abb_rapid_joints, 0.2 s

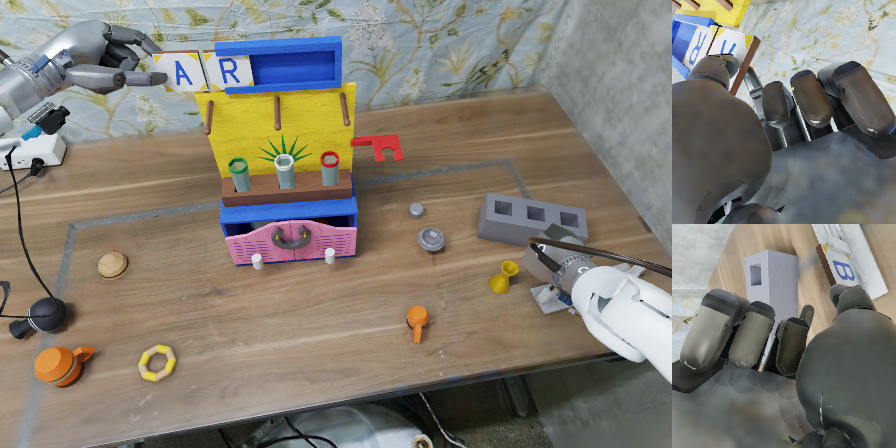R joints -90 -37 23 -135 -88 26 52, 395 -443 101, 7 -71 -70, -100 -9 -1, 23, tips -52 -143 235, -50 -175 235, -22 -139 139, -2 -145 133, 13 -153 127. L joints -3 49 51 -62 -30 -22 -31, 699 161 401, -11 -86 -50, 99 -12 0, 6, tips -47 162 213, -48 178 214, -21 150 135, -3 156 125, 14 163 110. Camera 108 26 793, 57 -12 -82, -20 -98 0
T_ROB_R: MoveAbsJ [-89.6,-37.0,23.4,-134.7,-88.0,26.4,52.4], vmax, fine, tool0;
T_ROB_R: g_MoveTo 23.4;
T_ROB_R: Set_thumb [-51.9,-143.2,234.5];
T_ROB_R: Set_index [-50.0,-175.5,234.5];
T_ROB_R: Set_middle [-21.6,-139.5,139.5];
T_ROB_R: Set_ring [-1.9,-144.7,133.5];
T_ROB_R: Set_little [12.7,-153.3,126.5];
T_ROB_L: MoveAbsJ [-3.5,48.6,50.7,-61.5,-30.4,-22.4,-30.9], vmax, fine, tool0;
T_ROB_L: g_MoveTo 5.8;
T_ROB_L: Set_thumb [-47.1,161.8,213.2];
T_ROB_L: Set_index [-47.8,177.7,213.7];
T_ROB_L: Set_middle [-20.6,150.5,135.3];
T_ROB_L: Set_ring [-2.9,156.5,125.5];
T_ROB_L: Set_little [14.2,163.4,110.0];

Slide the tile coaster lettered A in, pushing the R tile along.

T_ROB_R: MoveAbsJ [-88.7,-36.7,22.2,-133.4,-88.8,25.7,53.1], vmax, fine, tool0;
T_ROB_R: g_MoveTo 25.8;
T_ROB_R: Set_index [-50.0,-175.3,234.5];
T_ROB_L: g_MoveTo 0.0;
T_ROB_L: Set_thumb [-47.2,161.4,213.4];
T_ROB_L: Set_index [-47.9,177.9,213.8];
T_ROB_L: Set_ring [-2.9,156.4,125.6];
